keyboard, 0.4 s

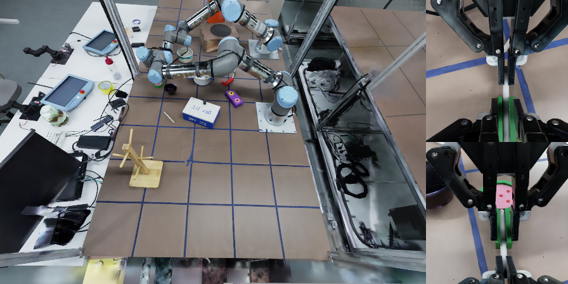R -323 988 1108, -19 70 -69, -96 0 26, 7. L -335 977 1065, 11 91 40, 96 0 -26, 20. Camera 1014, 5 88 47, 100 -5 0

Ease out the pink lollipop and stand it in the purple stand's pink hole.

R> r4 x7 L> x20
